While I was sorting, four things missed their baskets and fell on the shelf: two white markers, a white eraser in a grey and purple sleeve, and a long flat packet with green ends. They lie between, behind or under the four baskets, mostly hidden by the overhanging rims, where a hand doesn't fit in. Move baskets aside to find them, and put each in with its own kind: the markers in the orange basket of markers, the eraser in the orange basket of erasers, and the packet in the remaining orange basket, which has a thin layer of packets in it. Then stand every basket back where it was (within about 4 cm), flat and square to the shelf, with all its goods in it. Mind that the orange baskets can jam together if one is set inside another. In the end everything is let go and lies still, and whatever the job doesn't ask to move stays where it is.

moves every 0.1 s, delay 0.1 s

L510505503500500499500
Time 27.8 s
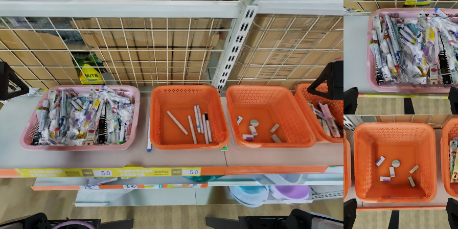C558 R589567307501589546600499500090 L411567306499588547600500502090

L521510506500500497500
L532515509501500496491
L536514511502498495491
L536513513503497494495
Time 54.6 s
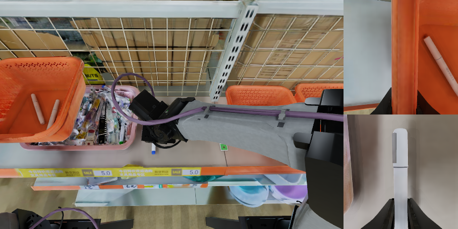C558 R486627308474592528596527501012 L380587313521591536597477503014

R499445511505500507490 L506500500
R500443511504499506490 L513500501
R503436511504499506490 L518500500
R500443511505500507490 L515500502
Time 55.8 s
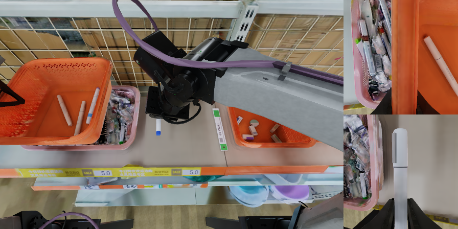C558 R491596310469591528595532501012 L403586312524591535597474501014

R507444505505500506490 L520501506501496503490
R509444503504499505490 L522502507501495503490
R510437504504499506490 L529503507501495504490
R507449505504499506490 L521502507501496503490
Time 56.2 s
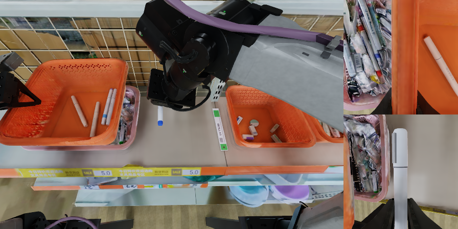C558 R493580312465589529593536502012 L416587311524591534597474500014

R507463503503500504490 L520501509502495503490
R506474501 L523501510502494504490
R505471503502499502490 L529502511502495504490
R502474506504499503490 L535500511503496503490
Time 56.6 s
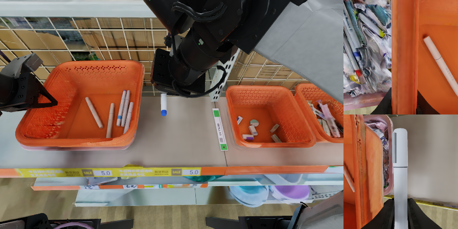C558 R495571311464588529593538502012 L427587311524592532597475499014

R501484506503500502490 L533499512504494503490
R500492505 L531499513504493504490
R498491506503500502490 L532499514505493503490
R497489507504500503490 L533498516506493503490
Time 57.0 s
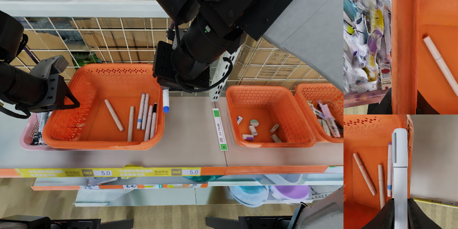C558 R497570311465589528593537501012 L439587310524592530597475499014

R496488508504500504490 L533498518506493503490
R493494508505500504490 L530498519506493503490
R490500508505500504490 L527498521506493503490
R485513508505500504490 L516496524507493502490
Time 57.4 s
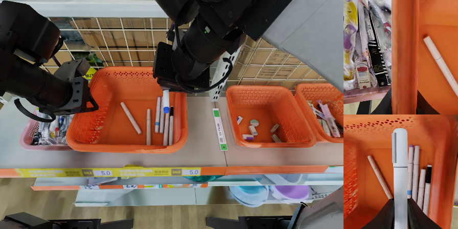C558 R497572311466590527593536501012 L452589308522593528597477500014

R480519508506500505490 L507493525509493502490
R481508509507501507490 L500491525510494501490
R476503510509501509490 L499491524510495502490
R474500512510502510490 L499491524509496501490
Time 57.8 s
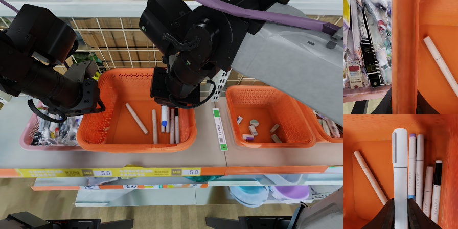C558 R494585310468592523595532501012 L454589308521594528597477503014

R478500511510502509490 L500491523509497501490
R479500511509502508490 L500491523509497501490
R480498513509502508490 L501491523509498501490
R480497513509502508490 L501491523509498501490
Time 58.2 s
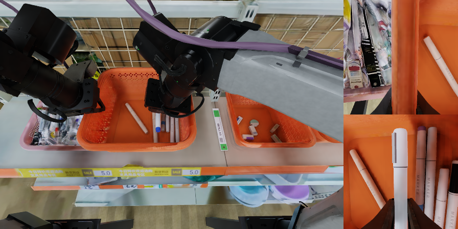C558 R490592310467591524594534502012 L454589308521594528597477503014

R481499512508502507490 L501491523509498501490
R484496511508502506490 L501491523509498501490
R485495512507502506490 L501491523509498501490
R486496512507502505490 L501492520508498501490
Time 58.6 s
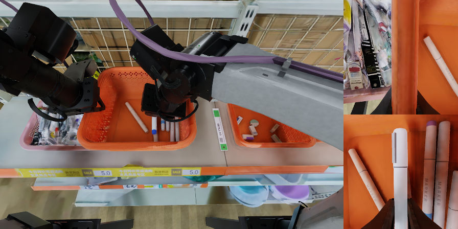C558 R488595310465590526593536502012 L454588310521593531597477503014

R487497511506502505490 L500495515506498501490
R487499510506502504490 L500497509504499501490
R487499510505502504490 L500498506
R488499509505502504490 L500498505
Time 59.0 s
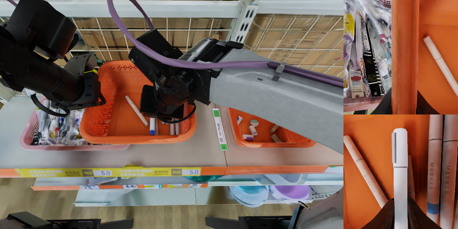C558 R486597310464589527593537503012 L454587313519592534598478503014

R488501509505502503490 L500498505
R490500509504502503490 L501498505
R492498508504502502490 L501497504
R493498508503502502490 L502497504
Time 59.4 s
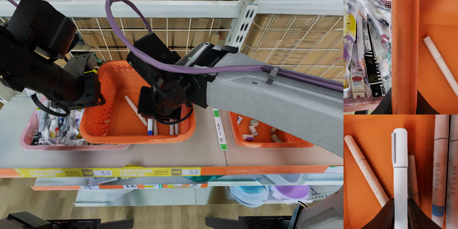C558 R485597311463588528592538503012 L453588313519592534598479504014

R494497508503502502490 L502498504
R494497508503502502490 L501498504
R494497508503502502490 L501497505
R494497508503502502490 L501497504
R494497508503502502490 L502498504
R495497507503502502490 L502497504
R496495506503502502490 L501498504
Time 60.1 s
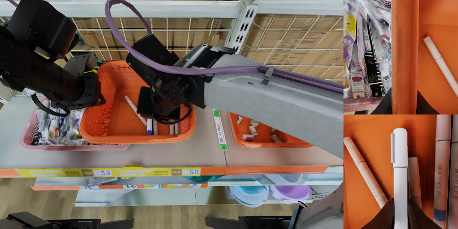C558 R485598311463588529593538502012 L453588313519592534598479504014

R496492505503501502490 L501498504
R496492504503500502490 L501498504
R496492503503500502490 L501498503
R496492503503500502490 L501498503
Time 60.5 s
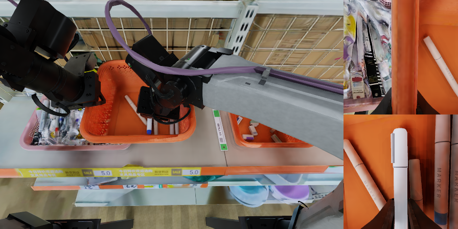C558 R485599312464588530593538502012 L453587313519592535598479504014

R496492503502500502490 L501498503
R496492502502500502490 L501498503
R496492502502500502490 L501498503
R496492502502500502490 L501498503
R496492502502500502490 L501498503
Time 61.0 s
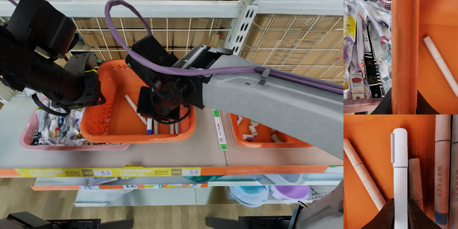C558 R485599312464588530593537501012 L454587313519592535598479503014

R496492502502499502490 L500499502
R496493502502499502490
R496492503502500502490
R496492503502500502490
R496493503502500502515
R497493502502499502515
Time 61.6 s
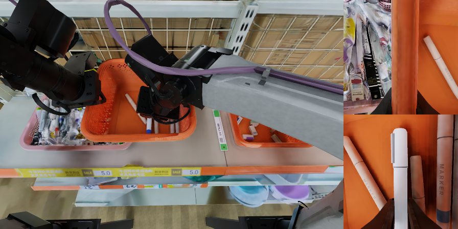C558 R484598312464588530593538501013 L454587314519591536598478503014

R497494502502499502512
R497494502
R497494502
R498494501
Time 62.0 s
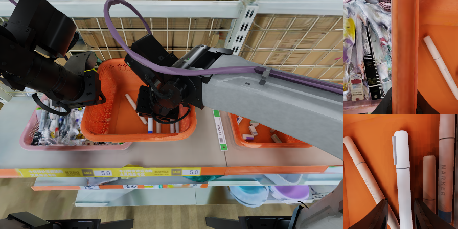C558 R484598312463588531592538502025 L454587314519591536598478503014

R498494501
R498495501
R500486501
R502477502
R505463501
R509454501
R512456498
